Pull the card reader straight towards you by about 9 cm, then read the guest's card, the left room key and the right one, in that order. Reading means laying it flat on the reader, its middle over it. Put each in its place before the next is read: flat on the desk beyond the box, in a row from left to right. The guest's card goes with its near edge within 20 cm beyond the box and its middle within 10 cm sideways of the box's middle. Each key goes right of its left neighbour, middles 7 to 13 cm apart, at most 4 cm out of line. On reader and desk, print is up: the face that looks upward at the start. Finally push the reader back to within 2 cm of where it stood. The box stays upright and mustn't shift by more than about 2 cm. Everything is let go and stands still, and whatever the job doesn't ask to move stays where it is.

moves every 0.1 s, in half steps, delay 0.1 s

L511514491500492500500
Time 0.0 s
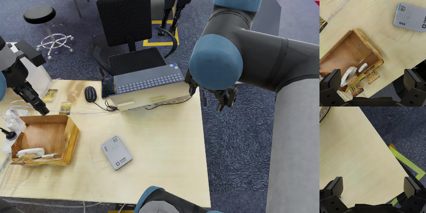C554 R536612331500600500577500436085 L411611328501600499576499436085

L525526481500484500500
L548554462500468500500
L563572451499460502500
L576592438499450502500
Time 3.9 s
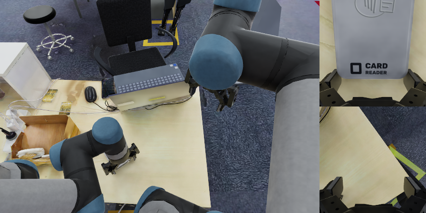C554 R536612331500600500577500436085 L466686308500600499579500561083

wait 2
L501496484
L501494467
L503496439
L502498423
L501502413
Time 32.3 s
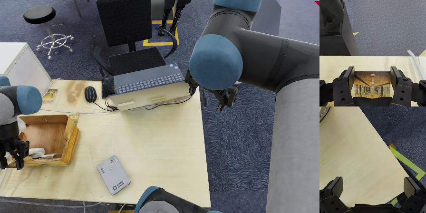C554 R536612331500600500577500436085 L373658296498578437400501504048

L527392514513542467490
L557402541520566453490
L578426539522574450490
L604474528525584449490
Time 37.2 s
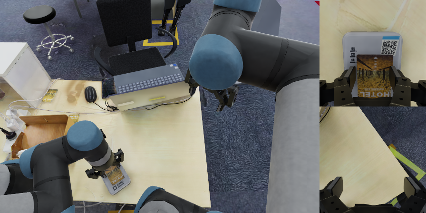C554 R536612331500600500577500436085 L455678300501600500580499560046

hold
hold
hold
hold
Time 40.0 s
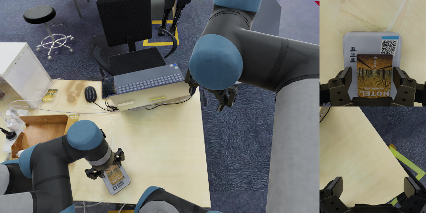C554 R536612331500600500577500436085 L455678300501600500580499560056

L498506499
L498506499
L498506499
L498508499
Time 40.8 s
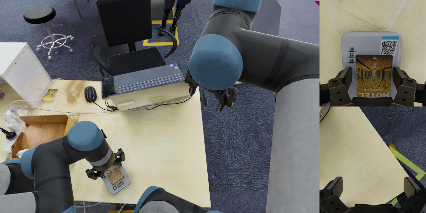C554 R536612331500600500577500436085 L455679301501600500580499560056

L498508499
L498508499
L498506499
L498506499
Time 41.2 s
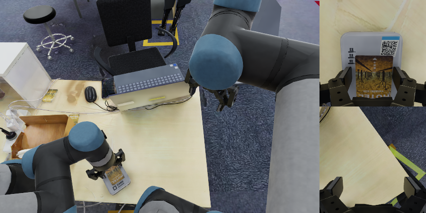C554 R536612331500600500577500436085 L456680301501600500580499560056

L498506499
L500500500
L500500500
L500498500
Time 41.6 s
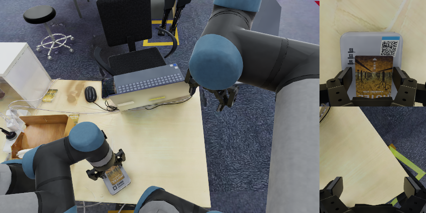C554 R536612331500600500577500436085 L456680301501600500580499560056

hold
hold
hold
hold
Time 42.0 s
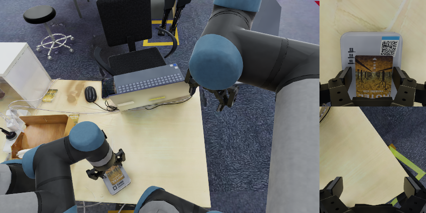C554 R536612331500600500577500436085 L456680301501600500580499560056

L500498500
L500494500
L500494500
L500496500
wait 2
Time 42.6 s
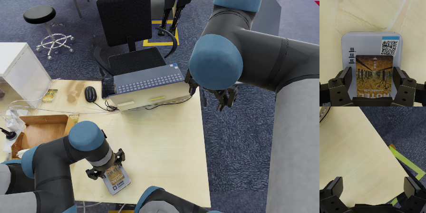C554 R536612331500600500577500436085 L456679301501600500580500560056

L500502500
L500504500
L500504500
hold
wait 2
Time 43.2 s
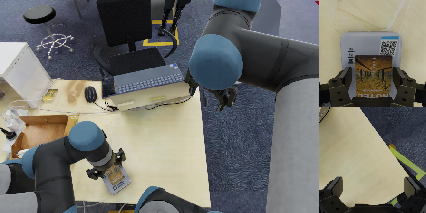C554 R536612331500600500577500436085 L456679301501600500580499560056

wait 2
L500500500500500500490
L500500500500500500490
L500500500500500500491
L498496499
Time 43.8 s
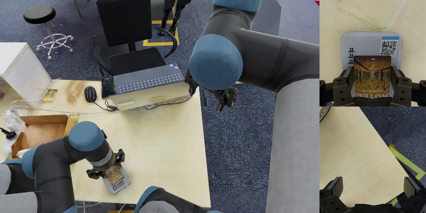C554 R536612331500600500577500436085 L456679301501600500580499560048

hold
L500500500
hold
hold
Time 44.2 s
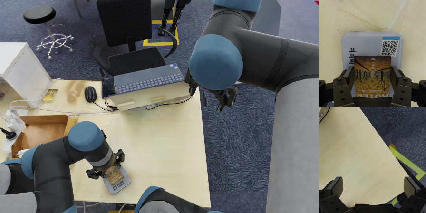C554 R536612331500600500577500436085 L455679301501600500580499560048

L498490499
L500494500
L500494500
hold
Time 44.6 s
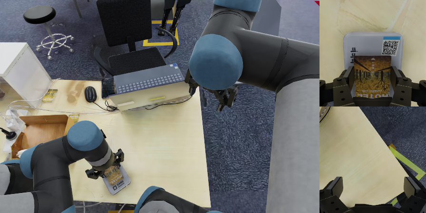C554 R536612331500600500577500436085 L455679300501600500580500560048

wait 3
L498476503500500500492
L495454504500500500492
L473420522500506500492
L452402538500510500490
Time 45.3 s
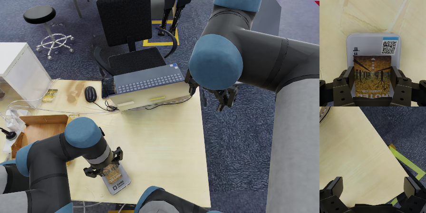C554 R536612331500600500577500436085 L454674301500600500580500559048

L432388560501514498490
L426390568501514498490
L427408593501516498490
L432424609500518500490
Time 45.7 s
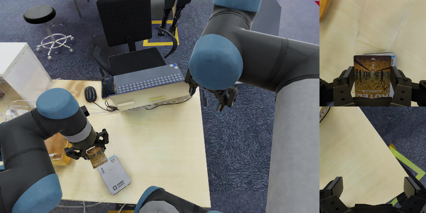C554 R536612331500600500577500436085 L443655311501600500585499553048

L444452631500518500490
L453468640500518500490
L463490649500518500490
L467498650500520500490
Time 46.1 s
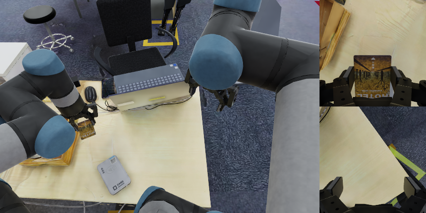C554 R536612331500600500577500436085 L433646334501600500590499543048

L467518647500522500490
L464532645500526500490
L457574604500532500490
L453604565500538500490
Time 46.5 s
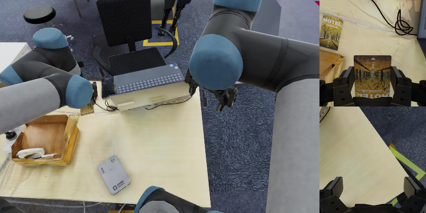C554 R536612331500600500577500436085 L426650360501600500596500529048

L453630509500538500490
L457634485500536500490
L465620476499524502490
L473604486499512502490
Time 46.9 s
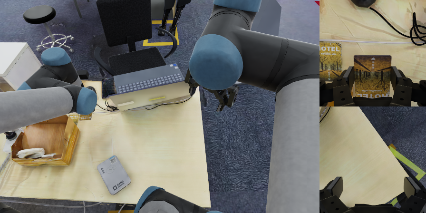C554 R536612331500600500577500436085 L419671363501600500600499507048

L483570496
L491552496
L497524498
L498514499
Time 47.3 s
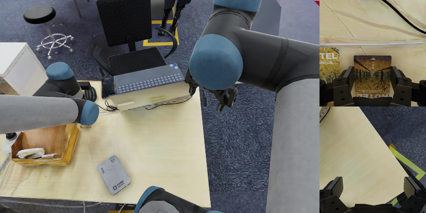C554 R536612331500600500577500436085 L416683362500600500600500504048

L498504499500500500518
L498504499500500500518
L498502499500500500518
L498502499500500500508
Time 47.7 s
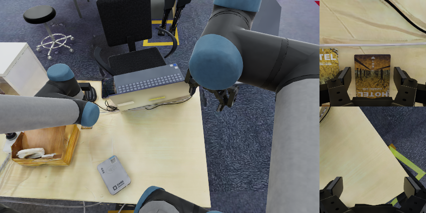C554 R536612331500600500577500436085 L416684362500600500600500504062

hold
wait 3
L501480498
L501456498
L497414498494482501500
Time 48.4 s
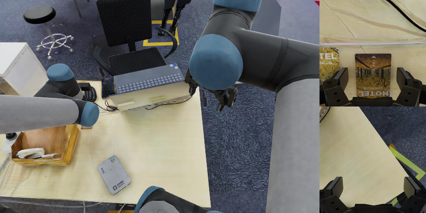C554 R536612331500600500577500436085 L416684362500600500600500504066

L493386495490466500500
L486360493481432504500
L482354488475414507500
L478360480470398516500
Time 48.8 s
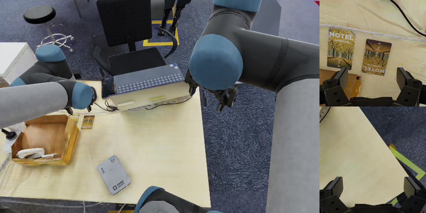C554 R536612331500600500577500436085 L414664360499600491595503530066

L479374471470398518500
L477404453470400526500
L474426439471400528500
L471460419471404536500
